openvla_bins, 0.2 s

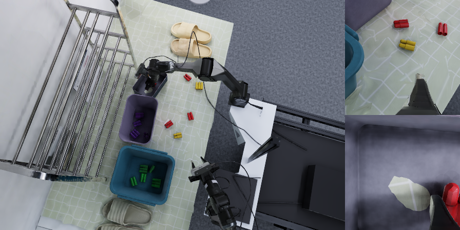R -115 -181 1373, -10 22 97, 45 -86 24, 27. L 115 213 1114, -32 -57 75, 90 -42 6, 43. Camera 1309, 0 -26 -97

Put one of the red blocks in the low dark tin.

128 128 128 128 128 128 0 128 128 128 128 128 128 109
